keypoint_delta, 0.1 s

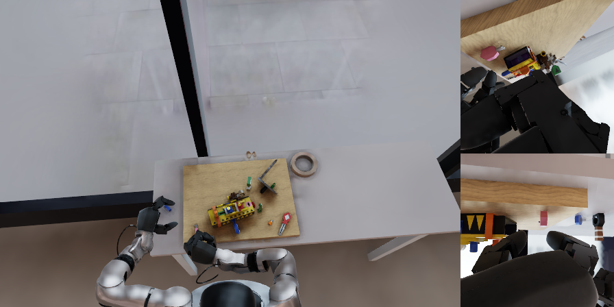R -137 1102 288, -17 50 85, -98 2 -21, 27, tips -12 59 127, -12 94 124, -47 34 57. L -221 1019 343, 87 39 30, -12 -41 90, 54, tips 30 45 122, 32 108 127, 51 33 44. Camera 1173, -2 87 49, 100 2 0

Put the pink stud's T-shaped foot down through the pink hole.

R496504503495499499504499501t500500500i500500500 L500500500500498506501503494t500500500i500500500
